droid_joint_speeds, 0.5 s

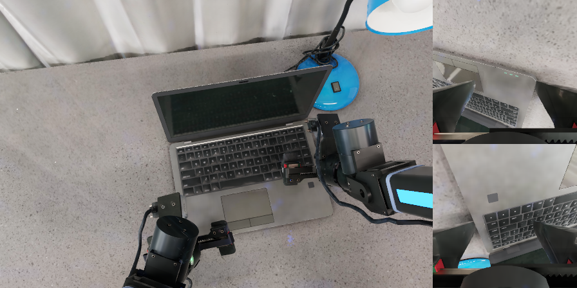R joints 6 126 51 11 -13 15, 389 -175 26, 39 25 -89, 6 95 29, 84. L joints -30 121 36 26 6 -35, 295 54 28, 37 -35 -86, 1 93 -37, 84. Camera 246 34 752, 29 -6 -96, -19 -98 0

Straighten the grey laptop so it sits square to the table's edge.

[-0.13, -0.28, -0.09, -0.24, -0.10, -0.52, 0.00, 0.39, -0.14, -0.15, -0.05, 0.49, 0.36, 0.00]
